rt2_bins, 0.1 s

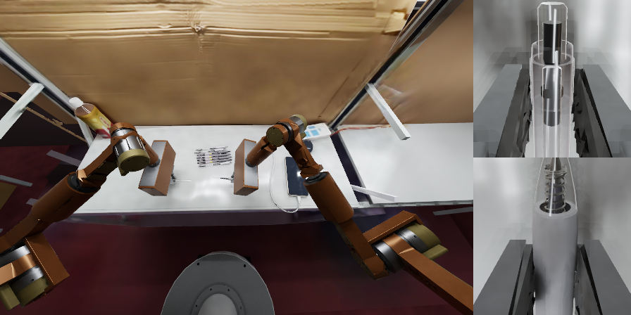R 539 -55 40, -1 33 -94, -100 0 0, 10. L 531 178 27, 0 1 -100, 100 4 0, 10. Base. Camera 346 -65 558, 48 0 -88, 3 -100 1

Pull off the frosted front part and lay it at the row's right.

0 128 128 128 128 128 128 232 128 128 127 127 128 128 235 128 128 128
